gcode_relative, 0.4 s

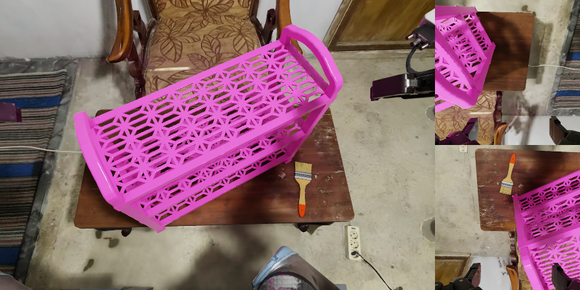R 401 -354 571, 47 2 -88, -3 100 1, 88. L 365 335 568, 47 1 -88, -4 100 -1, 87. Camera 135 -35 943, 42 -1 -91, -2 -100 0

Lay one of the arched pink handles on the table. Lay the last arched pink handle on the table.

T1 G91 G1 X17.0 Y7.6 Z-2.7 A0.1 B0.3 C2.8 S87.6
T2 G91 G1 X-4.9 Y-15.4 Z-2.5 A0.0 B0.3 C2.7 S87.5
